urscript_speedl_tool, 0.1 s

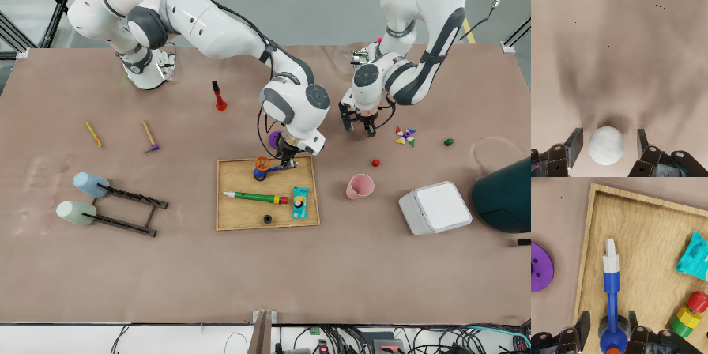R 37 844 368, -24 97 -7, 29 0 -96, 41. L 411 913 549, 37 93 5, -14 0 99, 57. Camera 933, -2 94 34, 100 2 0

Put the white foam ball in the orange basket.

speedl(in_tool([0.000, 0.000, 0.000, 0.00, 0.00, 0.00]), a=5) # right
rq_move(135) # right
speedl(in_tool([0.000, 0.000, 0.000, 0.00, 0.00, 0.00]), a=5) # left
rq_move(84) # left
